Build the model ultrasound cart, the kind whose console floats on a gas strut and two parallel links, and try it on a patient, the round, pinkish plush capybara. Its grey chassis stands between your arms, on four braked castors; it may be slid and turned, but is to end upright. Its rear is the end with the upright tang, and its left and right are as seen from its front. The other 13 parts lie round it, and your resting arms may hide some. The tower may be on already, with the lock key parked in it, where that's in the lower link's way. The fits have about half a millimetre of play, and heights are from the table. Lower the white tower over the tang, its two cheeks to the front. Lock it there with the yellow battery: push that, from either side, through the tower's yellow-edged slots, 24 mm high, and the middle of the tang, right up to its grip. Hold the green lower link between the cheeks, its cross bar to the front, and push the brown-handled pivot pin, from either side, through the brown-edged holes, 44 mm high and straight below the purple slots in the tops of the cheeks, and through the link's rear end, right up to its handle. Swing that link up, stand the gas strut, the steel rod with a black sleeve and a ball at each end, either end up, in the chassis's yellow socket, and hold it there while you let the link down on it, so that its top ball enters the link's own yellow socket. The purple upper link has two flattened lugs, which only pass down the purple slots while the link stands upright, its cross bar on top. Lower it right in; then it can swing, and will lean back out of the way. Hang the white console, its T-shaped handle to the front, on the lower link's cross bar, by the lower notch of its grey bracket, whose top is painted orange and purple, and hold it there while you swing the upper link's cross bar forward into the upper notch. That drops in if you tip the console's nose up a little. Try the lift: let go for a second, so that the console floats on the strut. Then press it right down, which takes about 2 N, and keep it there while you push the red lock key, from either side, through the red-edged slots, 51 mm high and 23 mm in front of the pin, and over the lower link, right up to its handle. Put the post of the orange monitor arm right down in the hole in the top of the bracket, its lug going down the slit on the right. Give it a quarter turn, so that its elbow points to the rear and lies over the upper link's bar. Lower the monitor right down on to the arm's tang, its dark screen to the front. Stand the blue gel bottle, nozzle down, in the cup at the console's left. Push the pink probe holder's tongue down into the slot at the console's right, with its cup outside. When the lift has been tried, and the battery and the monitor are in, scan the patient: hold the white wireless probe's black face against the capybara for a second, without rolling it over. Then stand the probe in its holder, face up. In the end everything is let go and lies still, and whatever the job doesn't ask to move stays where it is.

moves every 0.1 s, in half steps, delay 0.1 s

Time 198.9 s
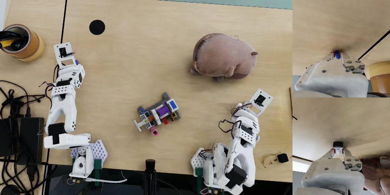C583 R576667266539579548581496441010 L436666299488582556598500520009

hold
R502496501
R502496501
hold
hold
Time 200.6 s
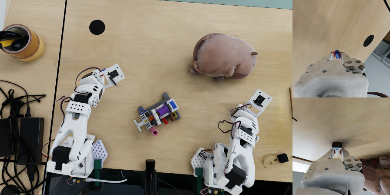C583 R576667265539578548581496441010 L463656292513576564523560423009

L570474465530592550500
L569472462533592547500
L564474458537592548500
L561472456539592548500
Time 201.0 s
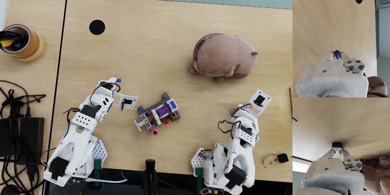C583 R576667265539578548581496441010 L476652284530570564450569448009

L554472451543588545500
L554472448546590544500
L548474445548588543500
L545474442550588539500
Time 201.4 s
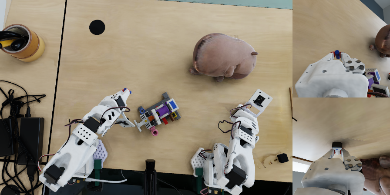C583 R576667265539578548581496441010 L486648274547565560414549514009

L540474439555586537500
L537472440557584534500
L529476448550572526500
L523480456542558518500
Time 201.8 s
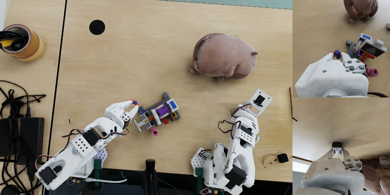C583 R576667265539578548581496441010 L493645262562560550432509573009

L520494472523536507500
L516508485506516501500
L511504492501508498500
L507496494502506496500
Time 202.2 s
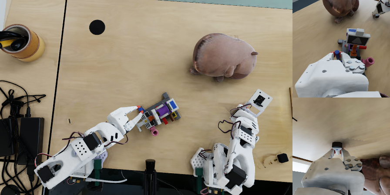C583 R576667265539578548581496441010 L494645259567558547443499582009

L507492494
L507492494
L507492494
L507494494
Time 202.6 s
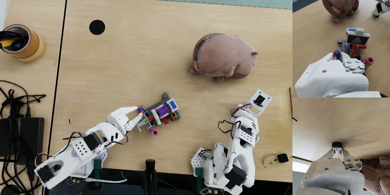C583 R576667265539578548581496441010 L495646259567558546443499582009

L504494497
L504494497
L503496499
hold
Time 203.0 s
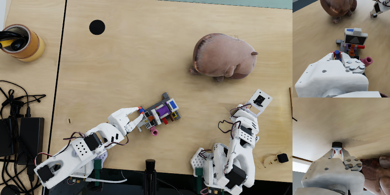C583 R576667265539578548581496441010 L495645258568557546444499583009

hold
L501506498
L501512498
L500516500
L498518499
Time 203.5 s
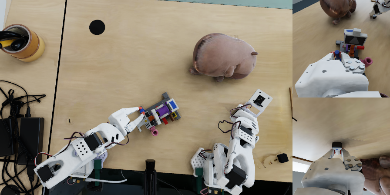C583 R576667265539578548581496441010 L496646259569556546445499583009

L498518499
L498518499
L498516499
L496518498
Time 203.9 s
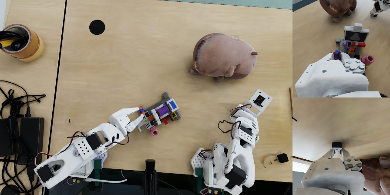C583 R576667265539578548581496441010 L495649259569556546445499583009

L496518498
L496518498
L496514498
L496510498
